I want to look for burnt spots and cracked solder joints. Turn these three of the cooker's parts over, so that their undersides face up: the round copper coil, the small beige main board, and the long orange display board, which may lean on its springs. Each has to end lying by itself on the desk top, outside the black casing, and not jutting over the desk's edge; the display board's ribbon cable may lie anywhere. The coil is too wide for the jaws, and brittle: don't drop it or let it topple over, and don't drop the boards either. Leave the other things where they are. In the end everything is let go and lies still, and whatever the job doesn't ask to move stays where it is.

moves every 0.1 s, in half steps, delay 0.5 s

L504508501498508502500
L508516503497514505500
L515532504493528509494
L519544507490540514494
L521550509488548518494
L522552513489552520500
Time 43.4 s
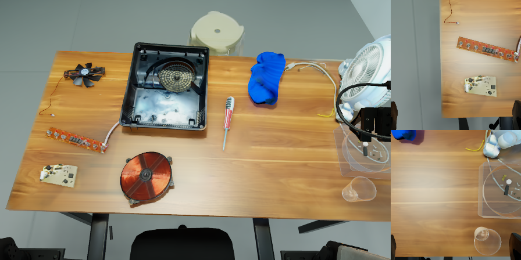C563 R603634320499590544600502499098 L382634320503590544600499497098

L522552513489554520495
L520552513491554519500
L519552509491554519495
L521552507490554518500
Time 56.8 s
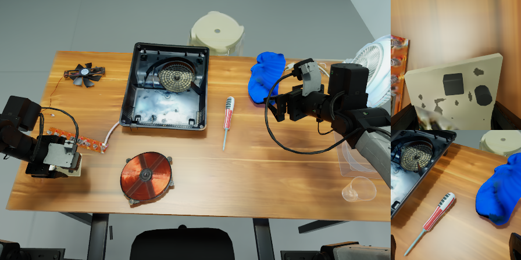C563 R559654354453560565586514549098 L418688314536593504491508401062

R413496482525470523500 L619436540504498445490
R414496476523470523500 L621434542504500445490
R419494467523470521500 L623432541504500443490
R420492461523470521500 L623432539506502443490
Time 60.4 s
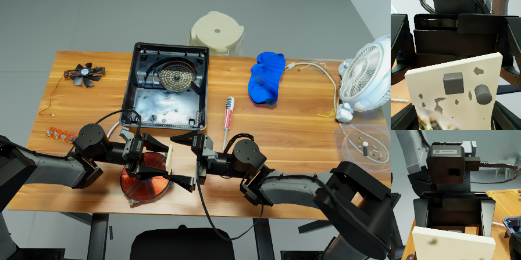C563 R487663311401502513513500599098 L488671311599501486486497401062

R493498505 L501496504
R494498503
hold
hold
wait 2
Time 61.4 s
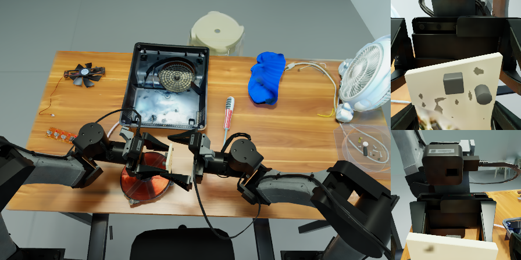C563 R485663312401501513514501599098 L488670312599501487487498401062

R502500500500498500460
R502498500500498500460
R502498500500498500460
R502500500 L500500500500500498523
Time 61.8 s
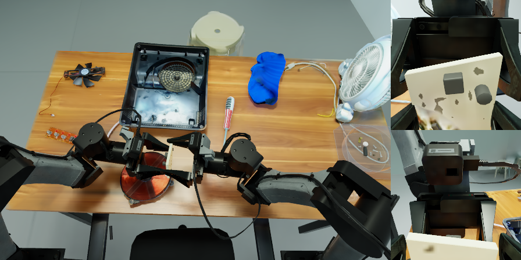C563 R485663312401502514514501599072 L488670312599501487487498401062

R500500500 L500500500500500498523
L500500500500500498520
R500488500 L500508498
R500482500505500505490 L488504500494502503500
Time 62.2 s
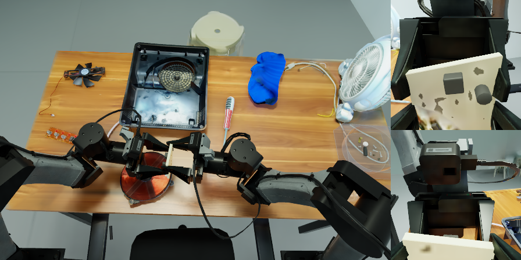C563 R485663312401502514514501599063 L488670312599501486486498401062

R500480500507500505490 L476498503495502505500
R510472501505500505490 L462490517495496507500
R520464501505502505490 L448486534495490509500
R516472512499504494490 L451498553496482515500
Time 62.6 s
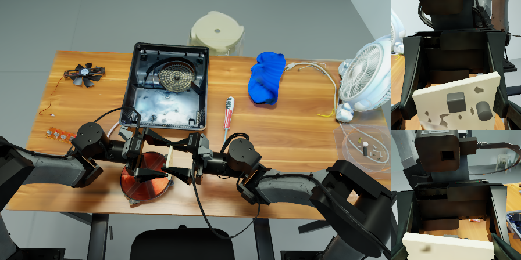C563 R485665312401505513514503599063 L488669312599499487487501401083

R507484519494508483490 L459512570497476521500
R496504527488510469490 L471528579496474527500
R491518536487514463490 L475530584498472531500
R493534535486514456490 L472538587499470535500
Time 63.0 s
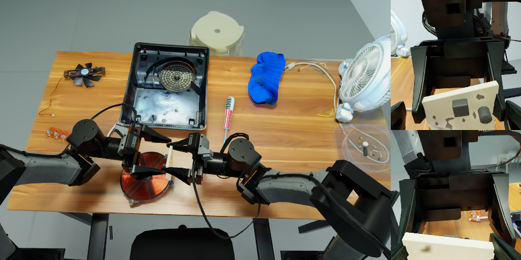C563 R486665312401505514514503599063 L486664314599499488488502401083

R496544531483516452490 L467544583499468538500
R504550526485514448490 L461554580498470543500
R507554519484514446490 L454560577498470547500
R513562508484510444490 L445564570499472551500
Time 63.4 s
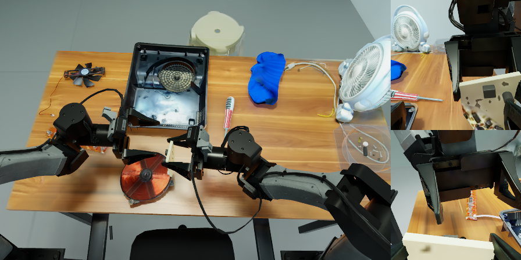C563 R485663316402513515516506599063 L479660327600506502502506400083

R516570502484508442490 L440568563499476553500
R523580495483506438490 L433572552498480557500
R531588490483506434490 L429574544496484559500
R540586482483502434490 L424578533492488562500
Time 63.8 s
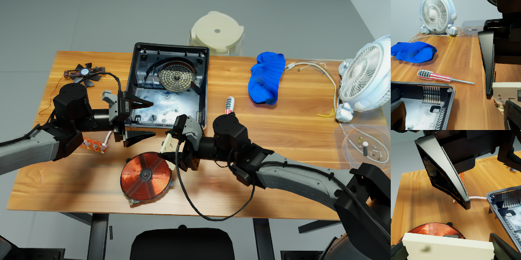C563 R483666322407532521524508597063 L476661339597518517515510402083

R547580477483500434490 L420586523491490562500
R555576472485498433490 L415592512487494564500
R562572467485496433490 L411600502483498565500
R569570460485492433490 L410598490479504566500
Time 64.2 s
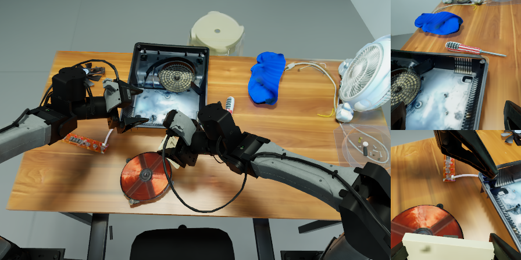C563 R483671324418553522530507595063 L468665351587537531525520405083

R575568457485492433490 L406592481477508564500
R580566454485490433490 L407586469474512562500
R584562452482488432490 L405580459472516560500
R588560449482486432490 L406576447470522559500
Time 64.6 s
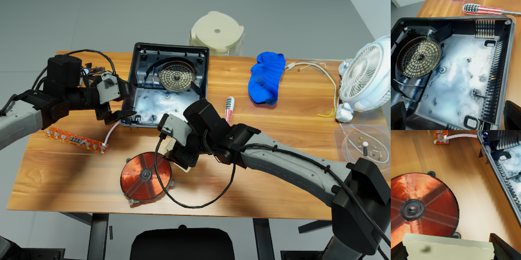C563 R487678323436574519532504595063 L458668357572557539526530408083

R593558446482484432490 L405572439465524555500
R599560444483482434490 L406568432463528554486
R601560443481480434490 L405564428461528552486
R586560452482484444490 L407562426461530552478
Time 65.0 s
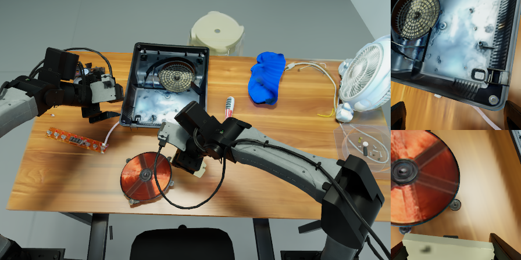C563 R493685320456589513530501595063 L446674358554576536516533407083

R571556460486486456490 L409558426461528550485
R558540466489490467490 L431550437465522539492
R548530469490492473490 L437546442466520533485
R544528470491494477490 L444540445470518530485
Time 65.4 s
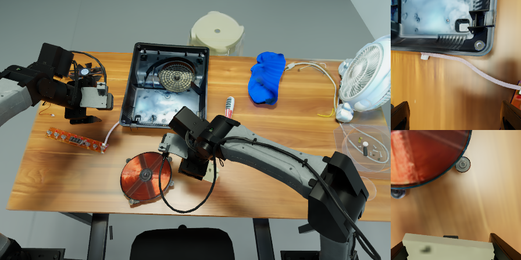C563 R503692316482598506523499597063 L432678354533591525497528404070

R544530468489494477490 L444538449470516528492
R544532468489494477490 L451536450471514524500
R542530468489496477490 L464534457472510518500
R540534470489496479490 L468534460474508516485
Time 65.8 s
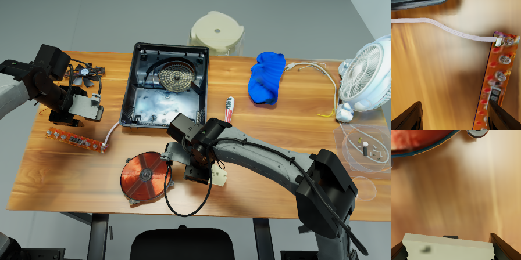C563 R506697315491600504520498598063 L422681348517597515483518403048

R540536470489496479490 L470532462474506514485
R540536468489496479490 L473532463475506512492
R540538470489496479490 L479530465477504509500
R540540470489496479490 L485528468479504507500
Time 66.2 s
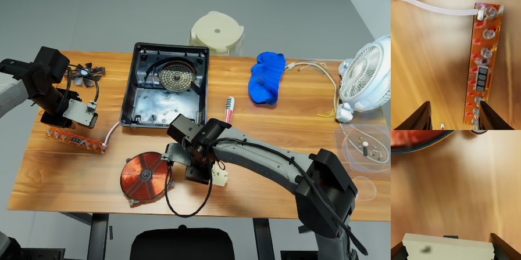C563 R507698314492600504519498598063 L416683346507599511476512404041

R540540470489496479490 L487528467478502505500
R542540470489496479490 L489528467478502503500
R540534470491496479490 L491528467478502503500
R540528470491496479490 L492526469480500503500
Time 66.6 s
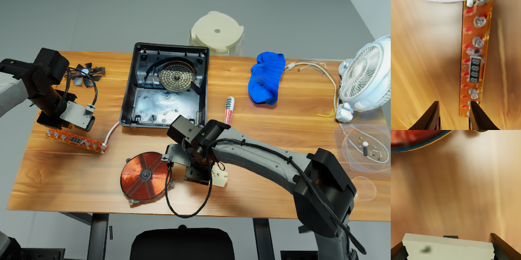C563 R507699314492600504519498598063 L413683345502600509473509404026

R540526470491496479490 L495518477484500502500
R540524470489496479490 L498508484490500501500
R540524470489496479490 L499504490
R542524468489496479490
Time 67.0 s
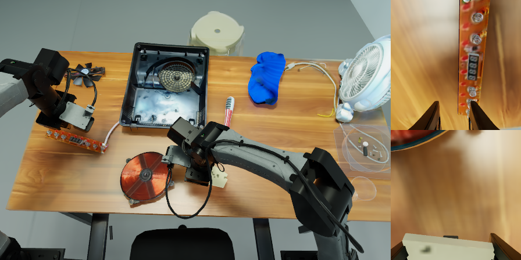C563 R507702314492600503519498598063 L412685344501600506472506404026

R540522470489496481490
R533514475490496485490
R520506485495498491490
R509500493
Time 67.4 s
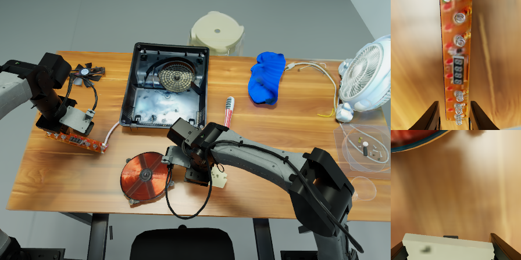C563 R507702314492600504519498598063 L411687341499600499472499404026

R506498497
hold
hold
hold
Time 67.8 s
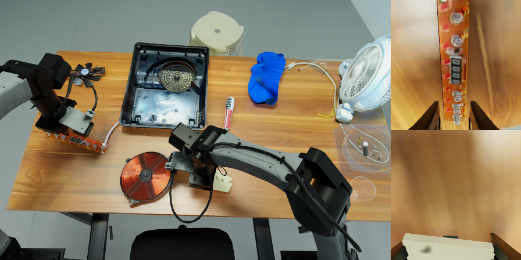C563 R511705311500600499517501599063 L411687340499600499472498404026

hold
hold
R498498502500500502526 L502512500
R498498500500500502526 L504522497
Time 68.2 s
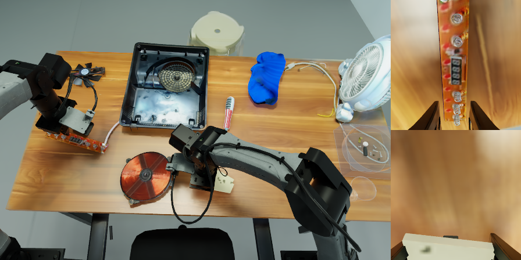C563 R512705310501600499517501599063 L411687340499600499472498404026

R498498502500500500523 L507544495
L510558497
R498482502 L512562500
R496468503 L511560507
R495450505 L512546510
R491440507 L512534510
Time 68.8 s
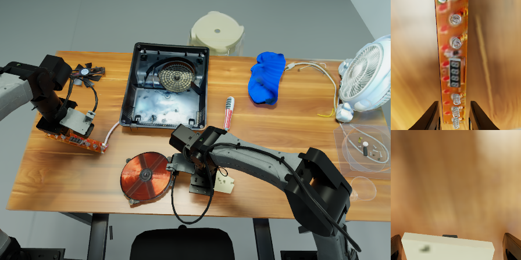C563 R512705310501600499517501599087 L411689340499600498472498404026

R493438505 L512524510
R494444503 L509520507
R496448503 L508520503
R495454505 L508518499
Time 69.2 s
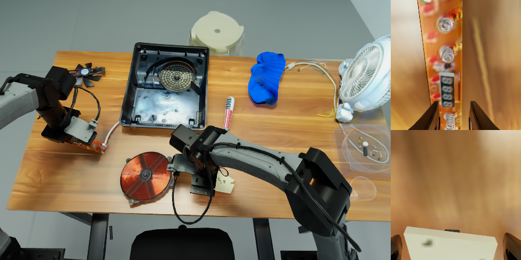C563 R513704310503600498517502599087 L411699338499600497472497404026

R495458505503500506500 L508518499
R493458505503500506500 L508516499
R493458505505500505500 L508516499
R491462505505500507500 L508516497
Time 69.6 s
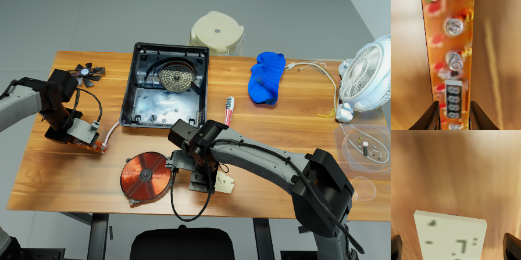C563 R512698310503600498517502599087 L411701340499600499472499404026

R493470505505500505500 L508518497
R493474505505500505500 L508516497
R491478505503500506500 L508514497
R491478507505500507500 L508510497
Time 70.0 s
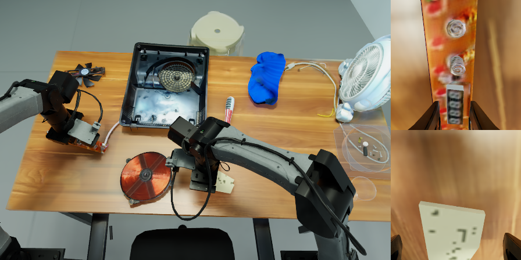C563 R513695310504600497517502599087 L411702340499600499472499404026

R489478508505500507500 L508508497
R491480505503500506500 L508508497
R491484505 L508508497
R494492503 L506506497
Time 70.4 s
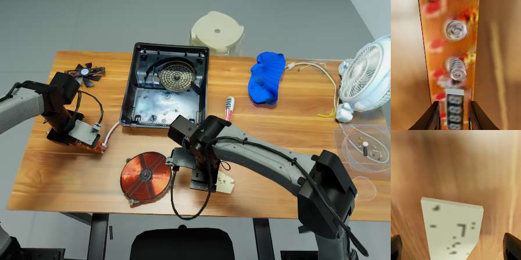C563 R513694310504600497517502599087 L411704340500600499472499404026

L504504497
R504502497
hold
hold
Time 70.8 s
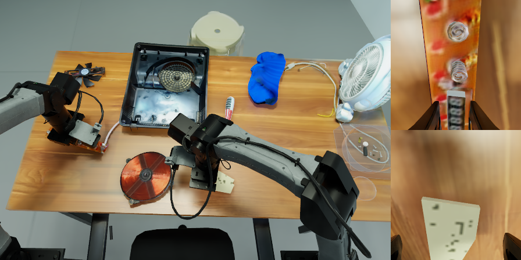C563 R512692310502600499517501599087 L412704340500600499472499404026

hold
hold
hold
hold
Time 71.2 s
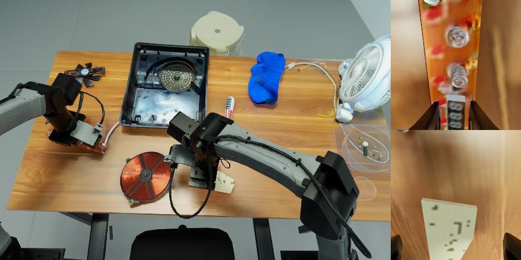C563 R512691311501600499517500599087 L412704340499600499472499404026

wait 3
R496502501501502504500 L500502498500502500474
R491504505501504510500 L500500498500500500474
R483504510501508518495 L497500496498500500487
R474504516500512526495 L497500496498500500487
R469504523500514530495 L497500496498500500487
R465504525500516532500 L499500496
R461504524501516534500 L497490494
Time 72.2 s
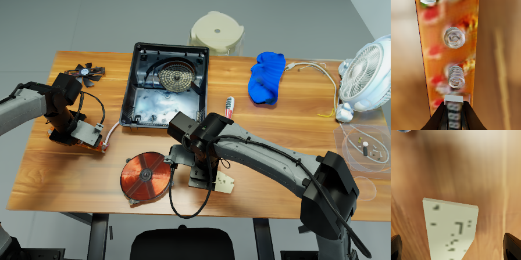C563 R511691310500600499516501599087 L413704340500600500472500404014

R459504522501518536500 L497478494
R457502524501518536494 L497450490497500496490
R455500526501518538494 L498422488497498494490
R454498529501518538494 L502398486498496484490
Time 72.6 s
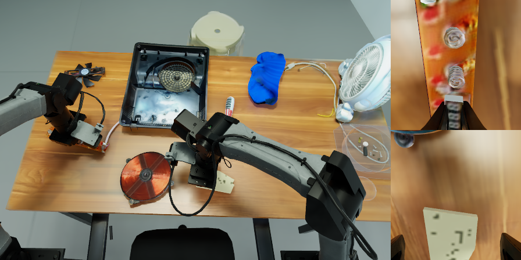C563 R509691312491600498520504598082 L413704340500600500472500404014

R454498529501518538500 L507376491505492475490
R454496531502516540500 L506368487505488465490
R454494531502516540500 L507370479502486459490
R454492531502516540500 L512378472500486454490
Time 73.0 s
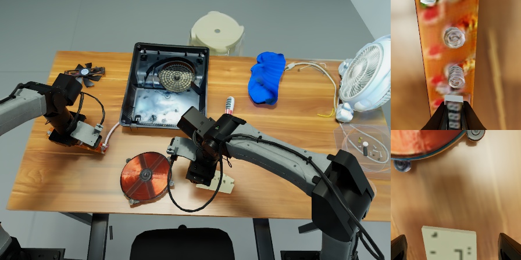C563 R506693313477597498526508596077 L412704338499600497472496404013

R452488531504516540500 L518384467497486450490
R456482528504514542500 L524388466496484446490
R459474528504512542500 L528388468498484446490
R464468529504512544500 L540392466500484443490
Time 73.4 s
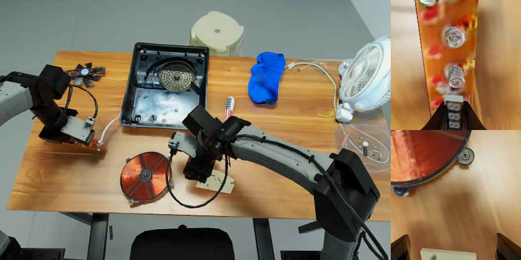C563 R502694316461592499532514594073 L413690335512599493477496403013

R464462531504510544500 L548396467502484443490
R466460529504508544500 L562402467502484441490
R467458527504506544500 L570412466498482442490
R471456522504506546500 L580420467496482444490
